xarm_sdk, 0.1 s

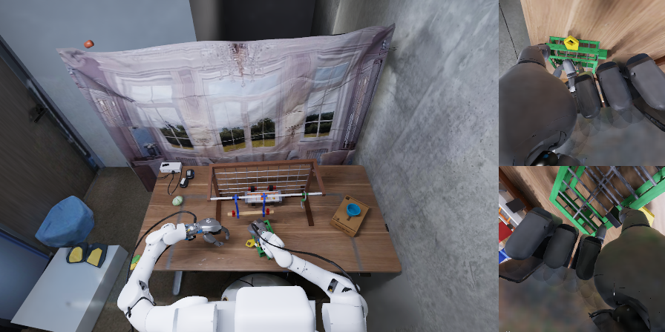R 442 33 89, 10 -24 -97, -94 -34 -1, 28, tips -50 -149 230, -48 -185 232, -17 -147 130, 6 -146 128, 25 -145 122. L 395 196 148, -23 -35 -91, 83 -55 0, 26, tips -78 148 218, -78 182 219, -37 148 124, -17 150 124, 3 154 118. Camera -89 39 1346, 63 2 -77, 0 -100 -3
right.set_servo_cartesian([441.6, 32.7, 88.6, -179.4, -15.1, -70.1])
right.set_gripper_position(249)
right.move_thumb(-50.1, -148.6, 230.1)
right.move_index(-48.5, -185.4, 232.2)
right.move_middle(-17.1, -147.4, 129.8)
right.move_ring(6.1, -146.4, 127.9)
right.move_little(24.9, -144.7, 121.9)
left.set_servo_cartesian([395.2, 196.0, 147.9, -179.8, 24.6, 56.6])
left.set_gripper_position(232)
left.move_thumb(-78.1, 147.6, 218.0)
left.move_index(-78.1, 181.6, 218.5)
left.move_middle(-36.6, 148.3, 124.4)
left.move_ring(-17.0, 150.3, 123.7)
left.move_little(2.9, 154.2, 117.8)

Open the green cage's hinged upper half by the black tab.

right.set_servo_cartesian([439.5, 31.9, 83.3, -179.8, -15.3, -70.0])
right.set_gripper_position(0)
right.move_thumb(-44.3, -157.4, 226.9)
right.move_index(-44.8, -173.1, 228.5)
right.move_ring(6.1, -146.4, 128.0)
left.set_servo_cartesian([395.3, 195.8, 148.1, -179.7, 24.7, 56.7])
left.set_gripper_position(253)
left.move_thumb(-77.6, 148.5, 217.8)
left.move_index(-78.0, 181.4, 218.5)
left.move_ring(-17.1, 150.4, 123.5)
